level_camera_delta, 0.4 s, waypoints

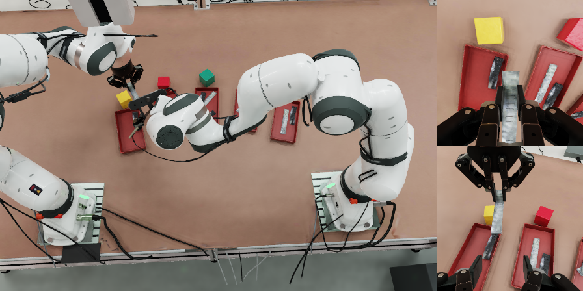R -251 1009 565, -34 72 61, 88 2 47, 57. L -340 1034 696, -1 100 1, 88 1 48, 19. Camera 1214, 0 92 40, 100 0 0

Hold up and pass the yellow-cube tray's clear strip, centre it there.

R453518554502500498501 L502493501499502499481
